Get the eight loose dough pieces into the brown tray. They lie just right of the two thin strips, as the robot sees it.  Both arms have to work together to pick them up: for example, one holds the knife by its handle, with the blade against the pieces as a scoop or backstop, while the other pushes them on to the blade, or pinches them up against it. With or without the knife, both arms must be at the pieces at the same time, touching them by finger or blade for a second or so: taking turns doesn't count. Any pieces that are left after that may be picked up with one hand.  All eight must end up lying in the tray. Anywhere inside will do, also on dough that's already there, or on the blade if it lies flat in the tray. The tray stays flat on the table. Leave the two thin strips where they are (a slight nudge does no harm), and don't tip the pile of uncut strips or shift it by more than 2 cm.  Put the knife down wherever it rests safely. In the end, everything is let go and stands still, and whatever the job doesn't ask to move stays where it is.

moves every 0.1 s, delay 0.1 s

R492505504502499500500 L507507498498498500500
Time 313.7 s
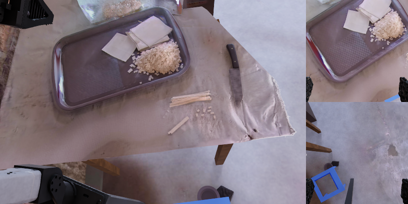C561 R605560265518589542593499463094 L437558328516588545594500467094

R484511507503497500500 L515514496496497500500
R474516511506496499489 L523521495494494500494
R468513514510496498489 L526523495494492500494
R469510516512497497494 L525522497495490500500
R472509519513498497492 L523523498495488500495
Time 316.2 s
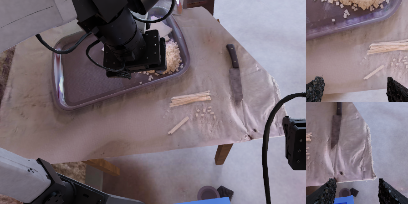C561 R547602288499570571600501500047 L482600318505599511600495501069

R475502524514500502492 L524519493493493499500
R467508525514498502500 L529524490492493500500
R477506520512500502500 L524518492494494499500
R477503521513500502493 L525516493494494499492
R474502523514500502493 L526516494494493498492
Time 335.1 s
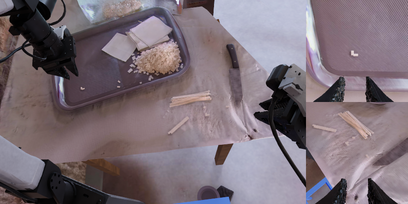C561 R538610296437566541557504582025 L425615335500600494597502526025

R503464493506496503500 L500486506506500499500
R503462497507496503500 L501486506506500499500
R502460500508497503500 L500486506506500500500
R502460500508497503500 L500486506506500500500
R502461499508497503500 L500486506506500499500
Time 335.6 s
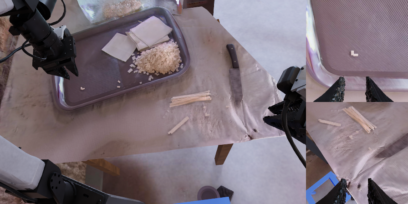C561 R540608294436567538556506583025 L425615334500600494597502526025

R503461499508498503500 L500486506506500499500
R501463500508498503500 L500486506506500500500
R499466500508498503500 L501486506506500500500
R498468501508498503500 L500486506506500499500
R498469502508498503500 L500486506506500500500
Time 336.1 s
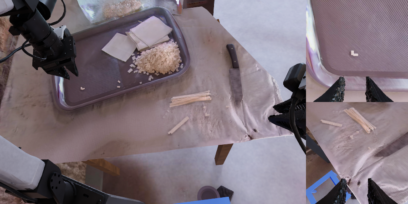C561 R541606293436567538555506583025 L425615334500600494597502526025

R498468502508498503500 L500486506506500500500
R498468503508499503500 L500486506506500499500
R498468503508499503500 L500486506507500499500
R498469503508499503500 L500486506506500500500
R498469503508499503500 L500486506506500500500
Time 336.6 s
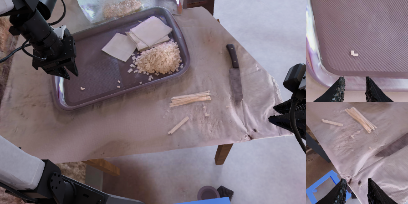C561 R541606293436567537555506584025 L425615334500600494597502526025

R498469503509499503500 L500486506506500499500
R498469503509499503500 L500486506506500499500
R498469503509499503500 L500486506506500500500
R498469503509499503500 L501486506506500500500
R498469503509499503500 L500486506506500499500
R499472503508499503500 L500486506506500499500
R499481503505499502500 L500486506506500500500
R499492501 L501486506506500500500
L500486506506500499500
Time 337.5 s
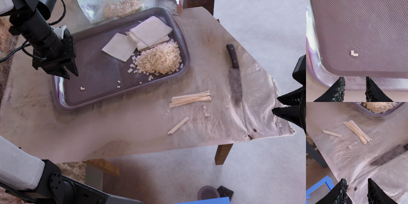C561 R541598294434562542554500584025 L425615334500600494597502526025

L500486506506500499500
L500486506506500500500
L500486506507500500500
L500486506506500500500
L500486506506500499500
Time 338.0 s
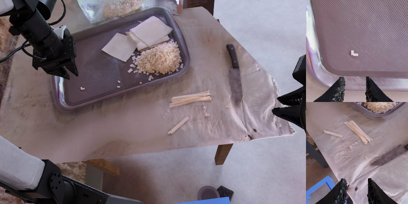C561 R541598294434562542554501584025 L425615334500600494597502526025

L500486506506500499500
L501486506506500500500
L500486506506500500500
L510487504506501499500
L520488501507501499500
L533488497507502499510
L541490494506502499510
L540493492505501499505
L540496492505500498507
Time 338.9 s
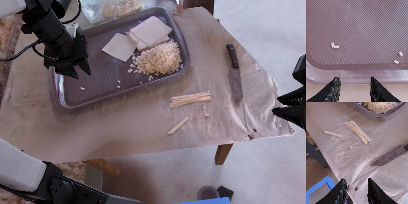C561 R541598294434562541554501584025 L435614333499600495598502521034

L540497491505500498507
L541496492506500498500
L543495494507500497508
L543495495507499497508
L542496495506499496500
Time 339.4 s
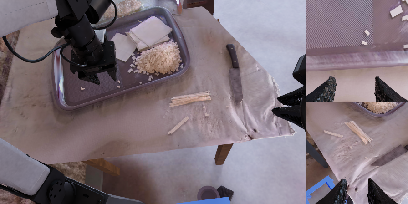C561 R541598294434562541554501584025 L452615327498600495599503515046

L544497496506499496507
L546497497505499496507
L547498499505499496500
L548499500505499496508
L548500500504499496508
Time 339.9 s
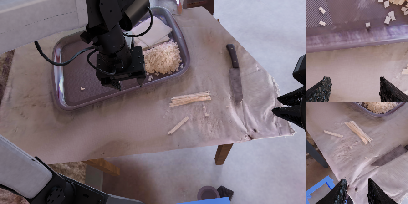C561 R541598294434562541554501584025 L470616321498600497599503511058

L548499499504499496500
L550499499504500495507
L549500497504500495507
L549500497504500496500
L550501497503500496506
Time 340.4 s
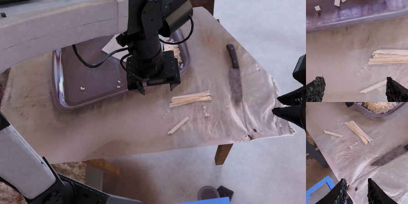C561 R541598294434562541554501584025 L485617317498600498600502507068

L550501497503500496506
L547502496502500496500
L544507494502500497507
L540510494501500497507
L535511494501501498500
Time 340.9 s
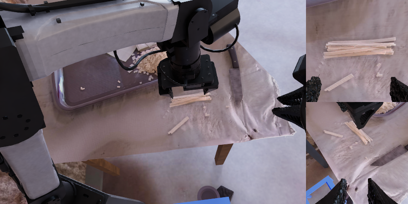C561 R541598294434562541554501584025 L503619314500600500600500504077

L531509497501500497500
L526509499502500497500
L521509501502500496500
L518509502502500496500
L517508503502500496500
